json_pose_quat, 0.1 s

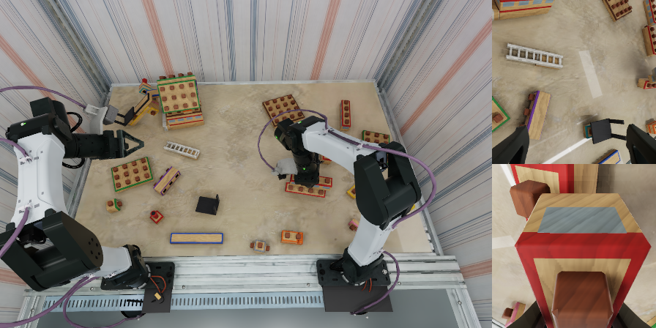R 264 -207 63, -6 -29 -95, 98 -19 -1, 31. L 296 298 236, 44 -59 -68, -27 -81 52, 70. Camera -113 -6 845, 49 0 -87, -2 -100 -1
{"right": {"position": [0.264, -0.207, 0.063], "rotation": [0.094, 0.762, 0.629, -0.120], "gripper": 0.031}, "left": {"position": [0.296, 0.298, 0.236], "rotation": [0.303, 0.914, -0.061, 0.261], "gripper": 0.070}}

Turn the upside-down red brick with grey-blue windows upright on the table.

{"right": {"position": [0.264, -0.207, 0.065], "rotation": [0.092, 0.763, 0.629, -0.116], "gripper": 0.000}, "left": {"rotation": [0.303, 0.914, -0.062, 0.261]}}
